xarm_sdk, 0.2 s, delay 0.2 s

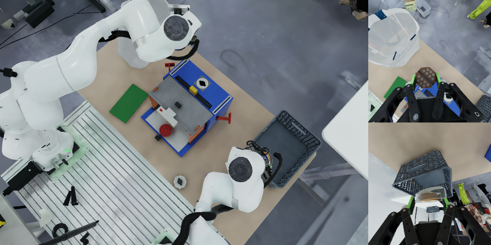R 583 -394 193, 46 -19 -86, 38 93 0, 71. L 680 169 310, 34 33 -88, 69 -73 -1, 56. Camera 255 -259 1183, 21 20 -96, 68 -73 0
right.set_servo_cartesian([582.8, -394.2, 193.4, -179.8, 30.2, 157.8])
right.set_gripper_position(754)
left.set_servo_cartesian([680.1, 169.4, 310.3, -179.6, -28.0, 43.2])
left.set_gripper_position(599)

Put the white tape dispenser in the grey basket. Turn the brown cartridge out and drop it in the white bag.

right.set_servo_cartesian([622.1, -409.9, 198.4, -179.8, 30.2, 159.3])
right.set_gripper_position(327)
left.set_servo_cartesian([684.4, 220.3, 323.1, -179.6, -28.2, 43.0])
left.set_gripper_position(172)
